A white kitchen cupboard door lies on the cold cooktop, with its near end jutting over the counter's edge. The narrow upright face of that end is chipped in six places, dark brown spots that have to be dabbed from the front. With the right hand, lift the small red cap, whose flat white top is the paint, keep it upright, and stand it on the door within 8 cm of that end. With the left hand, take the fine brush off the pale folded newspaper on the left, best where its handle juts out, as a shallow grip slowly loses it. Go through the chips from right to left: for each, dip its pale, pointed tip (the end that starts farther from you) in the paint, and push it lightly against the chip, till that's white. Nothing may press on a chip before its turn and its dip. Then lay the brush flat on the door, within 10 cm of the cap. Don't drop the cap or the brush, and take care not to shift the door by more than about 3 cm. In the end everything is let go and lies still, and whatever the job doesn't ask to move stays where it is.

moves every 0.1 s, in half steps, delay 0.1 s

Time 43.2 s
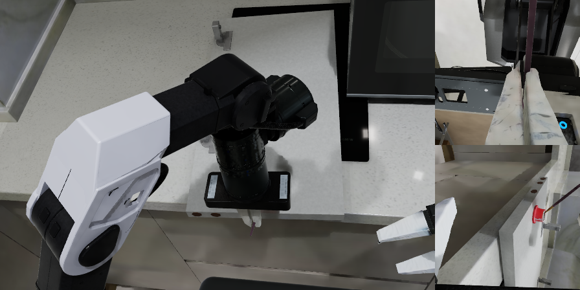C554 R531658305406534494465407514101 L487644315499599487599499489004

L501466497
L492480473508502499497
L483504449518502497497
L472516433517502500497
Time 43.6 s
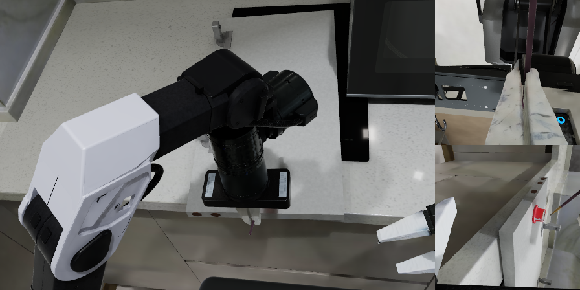C554 R531658305406534494465407514101 L486641313500600490599499489004

L470528439519502499497
L471544447523502498497
L472548449521504498497
L478550464517504500497
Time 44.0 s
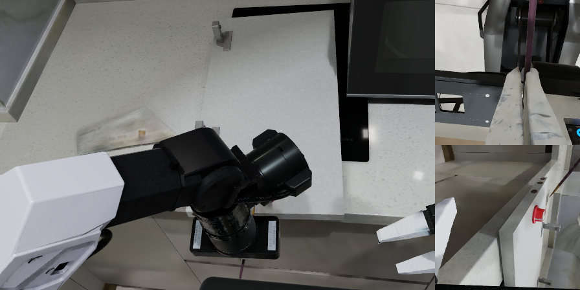C554 R531658305406534494465407514101 L481647303502600505599499489004

L483548479515502501497
L487544488513502501497
L489536489511502500497
L491528493508500499497
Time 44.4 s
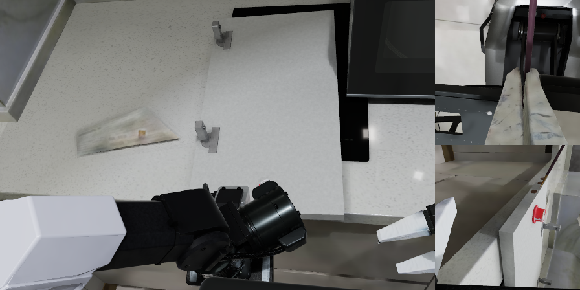C554 R531658305406534494465407514101 L479655299503599515599499488004

L493522494506500500497
L497512503
L499504509
L501500515
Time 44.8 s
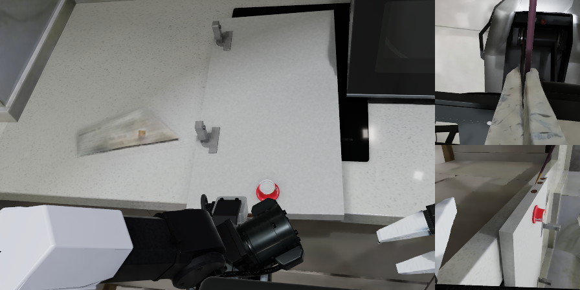C554 R531658305406534494465407514101 L478659298503598519599499488004

L501502519
L503502518
L503500514
L503500507
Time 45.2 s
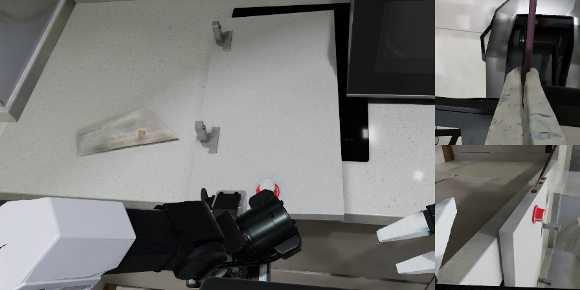C554 R531658305406534494465407514101 L478659301503598519599500488004

hold
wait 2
L500502506
L501500508
L500500506
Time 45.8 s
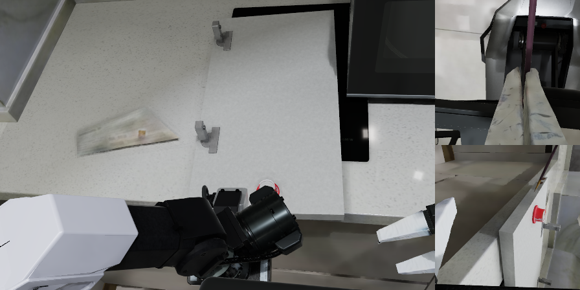C554 R531658305406534494465407514101 L478659302503598519599500488004

hold
L499500485
L496500467
L506460476488502502497
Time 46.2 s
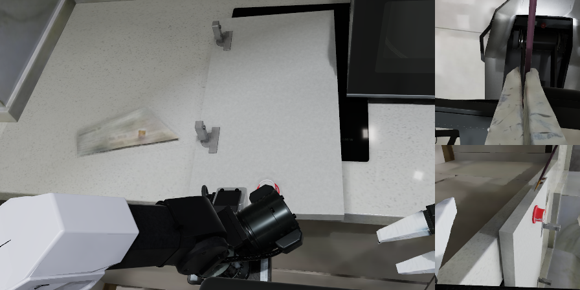C554 R531658305406534494465407514101 L478659301503598519599499489004

L514420497475504503497
L535406540472498500497
L540418566470496501497
L533452571475496503497
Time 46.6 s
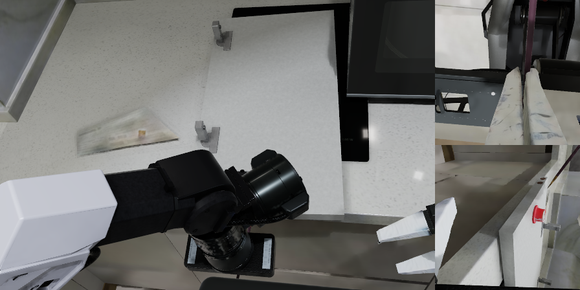C554 R531658305406534494465407514101 L481646301500600502599500486004

L525476561484496502497
L518488547487496501497
L515490535491498499497
L511492528494498500497
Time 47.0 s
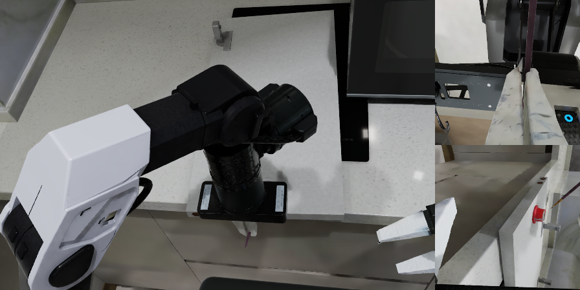C554 R531658305406534494465407514101 L485640312499599490599500488004

L510494522494500502497
L505498513
L502506506
L500512500
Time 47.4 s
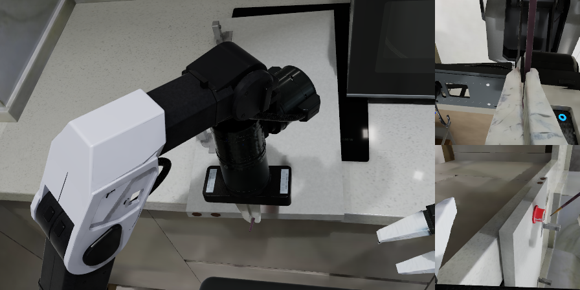C554 R531658305406534494465407514101 L487640315498599487599500488004

L500516500
L499516498
L499514498
L499508498
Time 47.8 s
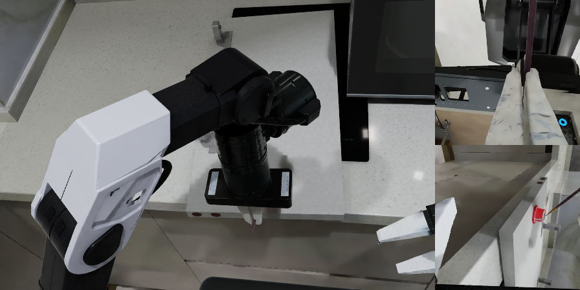C554 R531658305406534494465407514101 L487642315498599487599500488004

L499504498
hold
hold
hold
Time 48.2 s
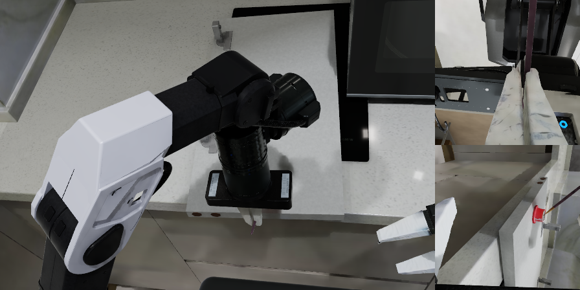C554 R531658305406534494465407514101 L487643315498599487599500488004

L500504496
L500506494
L500504494
L500502496
L500484496
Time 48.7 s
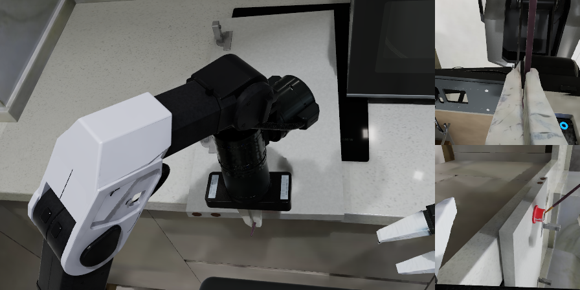C554 R531658305406534494465407514101 L487644315499599487599500488004

L500466496
L481476479506500498497
L460498462514500497497
L453506456513500499497
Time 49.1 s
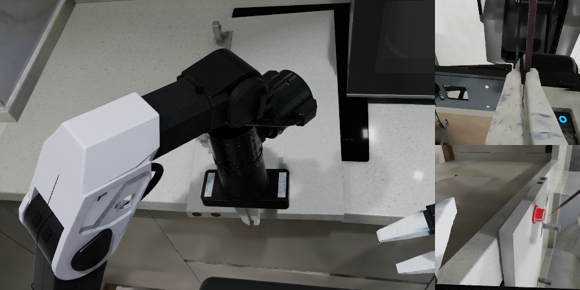C554 R531658305406534494465407514101 L485641313500599489599499489004

L451514455513502499497
L449526457516500498497
L449524457513500499497
L452530465515502499497
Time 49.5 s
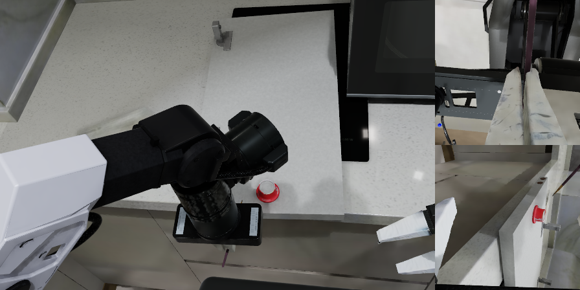C554 R531658305406534494465407514101 L476644306501600499599499489004

L453542471519502499497
L457540471515502501497
L467540481513502499497
L475540490513500499497
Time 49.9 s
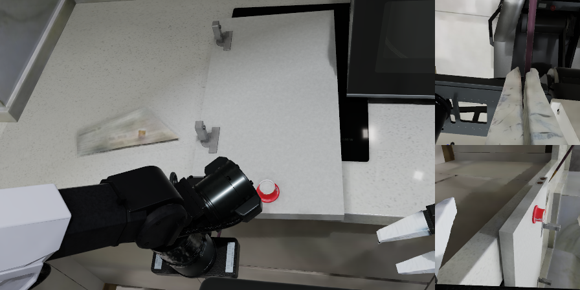C554 R531658305406534494465407514101 L468651301502599510599499488004

L476538492511500500497
L481530494509500501497
L485524495506500500497
L492516497504502500497
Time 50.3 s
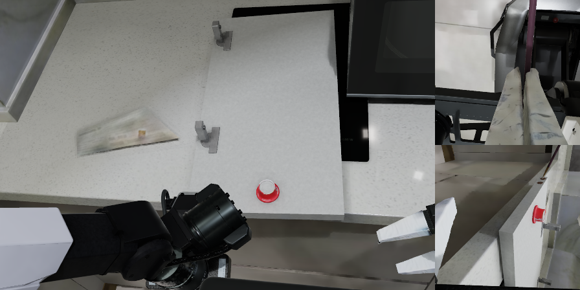C554 R531658305406534494465407514101 L464658300503598517599499489004

L495506504
L500500511
L501500515
L503500518
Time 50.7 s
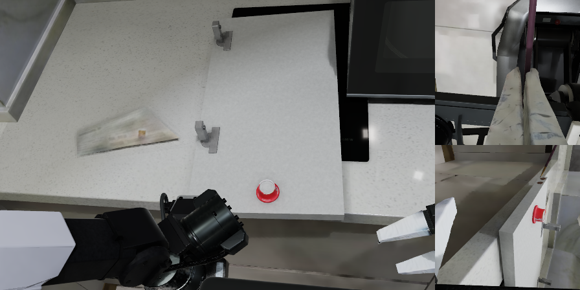C554 R531658305406534494465407514101 L463659301503598518599500487004

L503500518
L503500514
L502500506
L503500503
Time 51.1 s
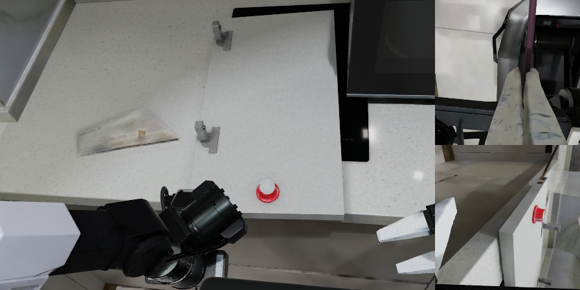C554 R531658305406534494465407514101 L463659303502598519599500488004

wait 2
L502500506
L501500508
L500500506
L501500504
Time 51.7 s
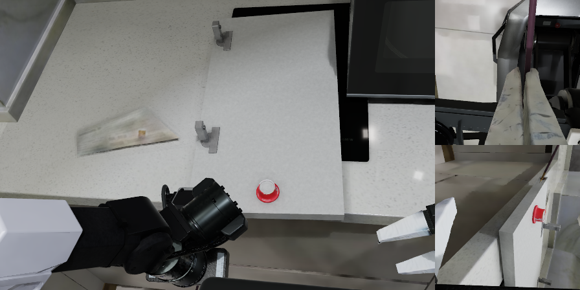C554 R531658305406534494465407514101 L464659304502598518599500488004

L499498485
L496498467
L515466473492502501497
L529436487482502503497
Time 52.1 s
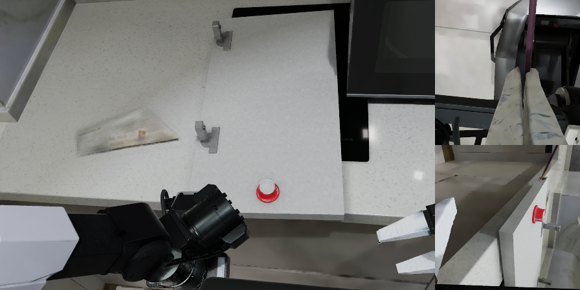C554 R531658305406534494465407514101 L464658301502599517599500489004

L558422517478500500497
L564428533475500501497
L562448545477498502497
L560464550482498503497
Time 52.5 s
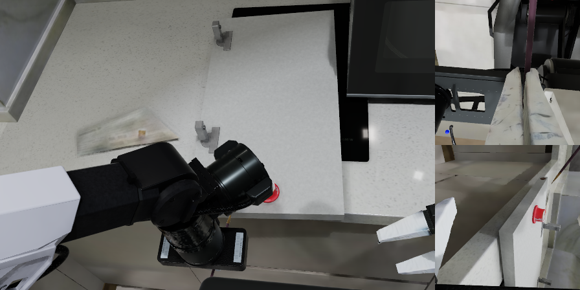C554 R531658305406534494465407514101 L473645303501600501599500487004

L547476540485498501497
L540486536487498501497
L532490533490500502497
L530494529492500501497
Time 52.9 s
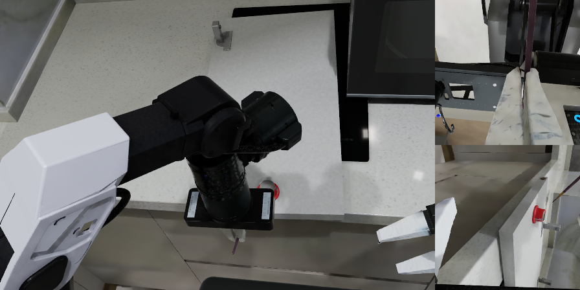C554 R531658305406534494465407514101 L482641310499600491599499488004

L526496522494500500497
L520496518494500502497
L514496514
L507504508
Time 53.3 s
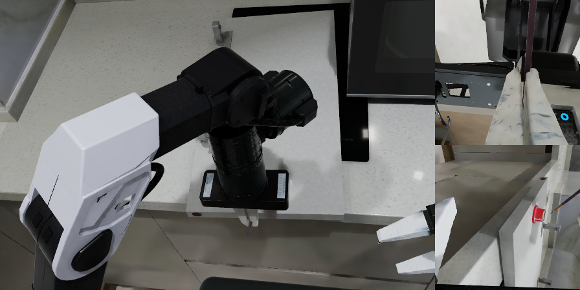C554 R531658305406534494465407514101 L486640314499599487599500488004

L501512502
L497516499
L497516497
L497514497
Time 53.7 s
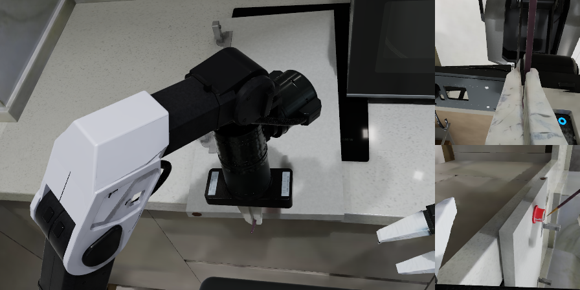C554 R531658305406534494465407514101 L487642315498599487599500488004

L499508498
hold
hold
hold
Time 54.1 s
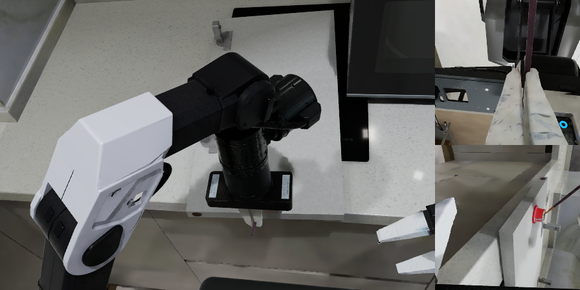C554 R531658305406534494465407514101 L487643315498599487599500488004

hold
L499502496
L498506494
L499506496
hold
L499484498
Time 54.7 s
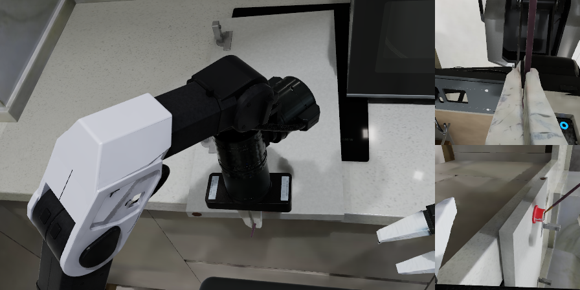C554 R531658305406534494465407514101 L487644315499599487599500488004

L499464498
L477474483506500498497
L454496470511500496497
L437506458513500499497
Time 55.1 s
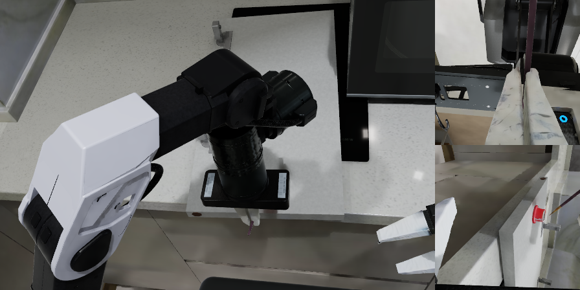C554 R531658305406534494465407514101 L485640313500599489599499488004

L436512460513500499497
L436520460515500499497
L434522463515500501497
L435530465515500501497
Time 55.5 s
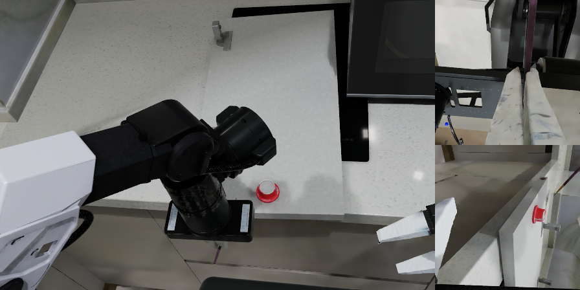C554 R531658305406534494465407514101 L473643307501600499599499488004

L437538470516500498497
L440540472515500499497
L450542481515500501497
L462542489513500499497
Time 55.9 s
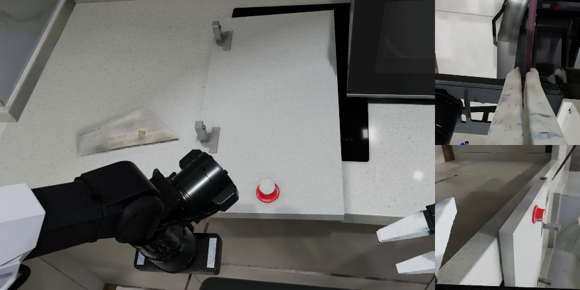C554 R531658305406534494465407514101 L462650302502599510599499488004

L469538492511500500497
L474530495509500501497
L479524495506500500497
L483520496506500500497
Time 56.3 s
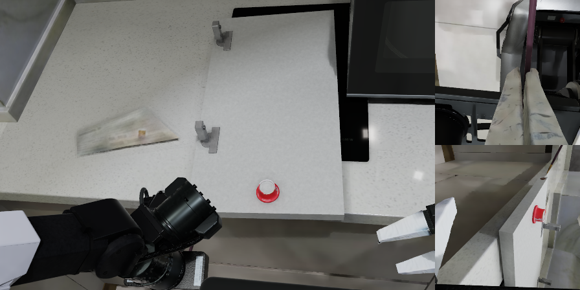C554 R531658305406534494465407514101 L457657301503599517599499489004

L491510504
L497502510
L502500516
L500502517
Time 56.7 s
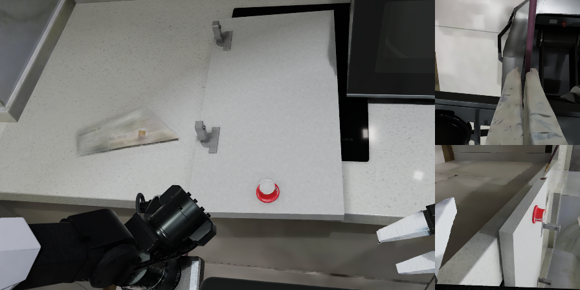C554 R531658305406534494465407514101 L455659302503598519599500488004

L503500518
L502500512
L502500506
L501500502
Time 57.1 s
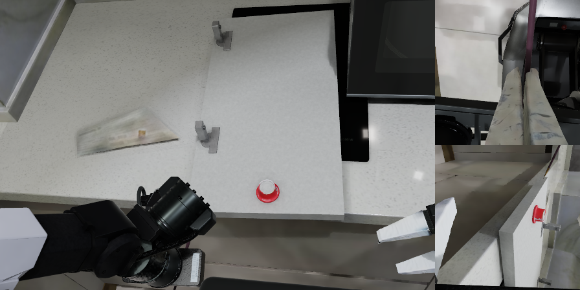C554 R531658305406534494465407514101 L455659304502598519599500489004

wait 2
L500500506
L501500508
L500500506
hold
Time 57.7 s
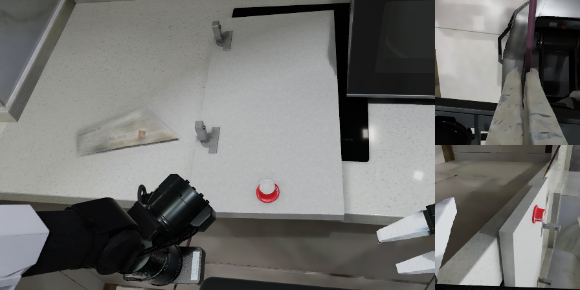C554 R531658305406534494465407514101 L455659305503598519599500488004

L499498485
L496498467
L510466481504504499497
L522436507506508500497
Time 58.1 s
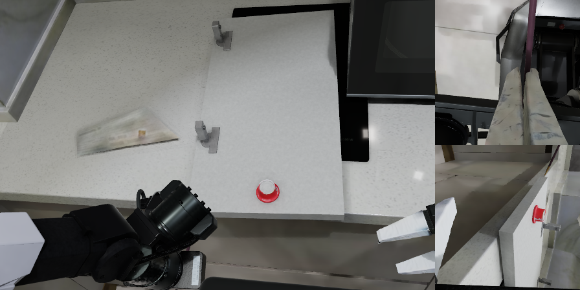C554 R531658305406534494465407514101 L455658302502598519599500489004

L536450544514508497497
L541482563515508494497
L535504564514506497497
L532508567515504499497
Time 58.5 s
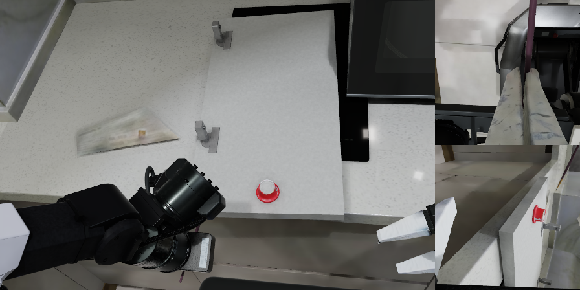C554 R531658305406534494465407514101 L462651309506596526599499483004

L535506568514506497497
L534508566512506498497
L532508567514506497497
L535508568515506499497
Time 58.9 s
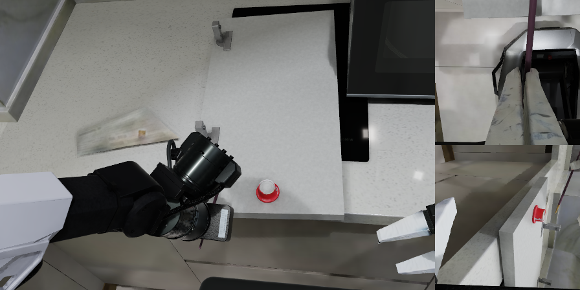C554 R531658305406534494465407514101 L469652322509593534597498478004

L532506567515504499497
L534514566514506497497
L529518564514506497497
L523522555512504498497
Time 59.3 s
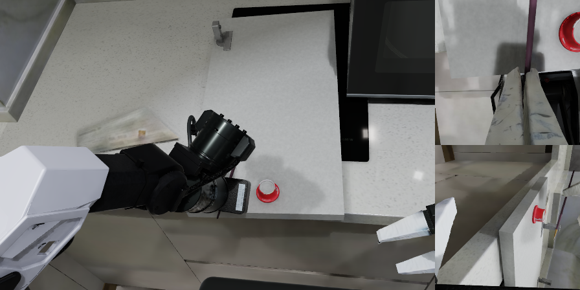C554 R531658305406534494465407514101 L475654335513589543596499473004

L517516539508502499497
L509520524
L505524519
L501526515
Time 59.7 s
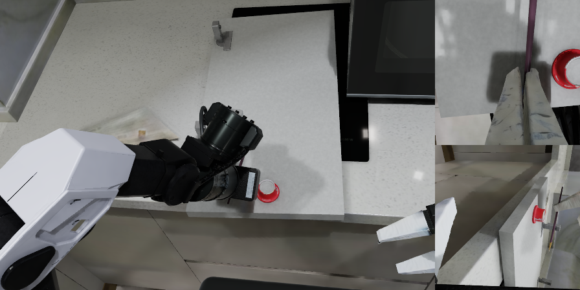C554 R531658305406534494465407514101 L479658342515587547596499471004

L500522511
L501518508
L501516508
L500516506
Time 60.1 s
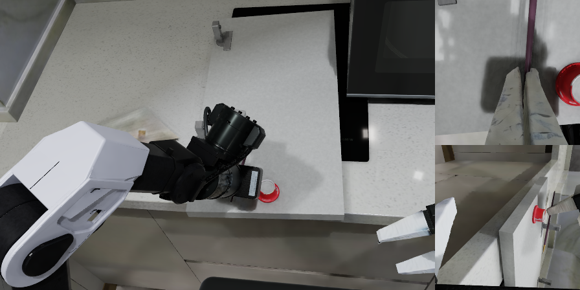C554 R531658305406534494465407514101 L479661345515587547596499471004

L500514506
L500514506
L500510504
L498506501
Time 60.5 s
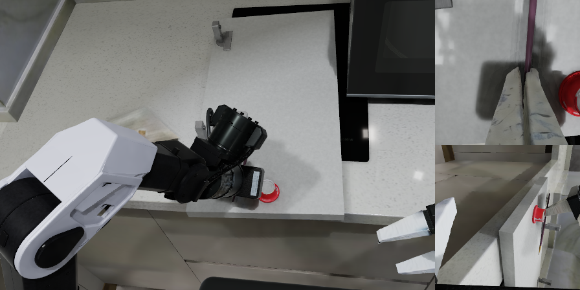C554 R531658305406534494465407514101 L479664346514587547596500471004

hold
hold
hold
L500500500500500500517
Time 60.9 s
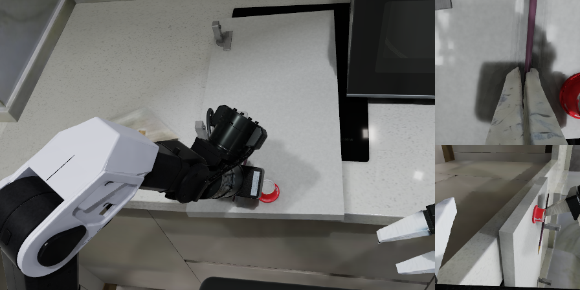C554 R531658305406534494465407514101 L479664346515587547596500471004

L500500500500500500517
L500500500500500500512
hold
hold
